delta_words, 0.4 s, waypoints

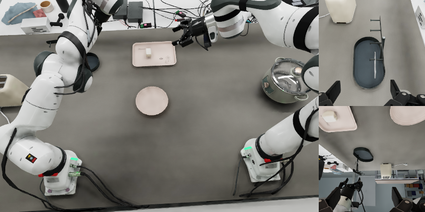R 61 711 727, -86 50 5, -6 0 -100, 89. L -394 808 876, -63 77 -8, -13 0 99, 88. Camera 1081, -1 90 44, 100 1 0

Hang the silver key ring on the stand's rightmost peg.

R up 1 tipaway 0 L down 1 near 2 tipaway 0 open 1
